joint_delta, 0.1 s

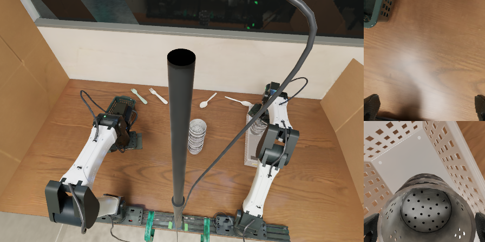R joints -10 133 118 -63 7 25, 487 -375 101, 19 -17 -97, -61 -79 1, 91. L joints -5 75 66 -72 -3 -17, 239 244 177, 15 5 -99, 23 -97 -1, 92. Camera -112 -8 930, 56 4 -83, 9 -100 2

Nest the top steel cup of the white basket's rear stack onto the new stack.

R502490497503505504501 L500500500500500500501
